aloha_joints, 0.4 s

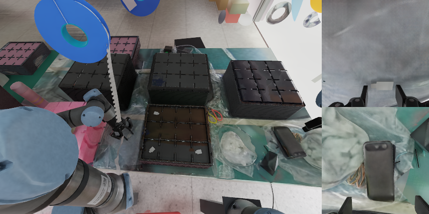R joints -113 -88 -114 -68 90 148, 363 -623 181, 0 0 -100, -16 99 0, 87. L joints -68 -96 -133 -67 75 331, 335 247 22, -28 -41 -87, 82 -57 0, 43. Camera 76 -1 764, 53 9 -84, 8 -100 -5
[-1.185, -1.677, -2.325, -1.161, 1.301, 5.771, 0.49, -1.965, -1.536, -1.992, -1.182, 1.572, 2.587, 0.99]

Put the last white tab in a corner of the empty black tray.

[-1.182, -1.666, -2.323, -1.175, 1.303, 5.774, 0.50, -1.965, -1.536, -1.992, -1.182, 1.572, 2.587, 1.00]
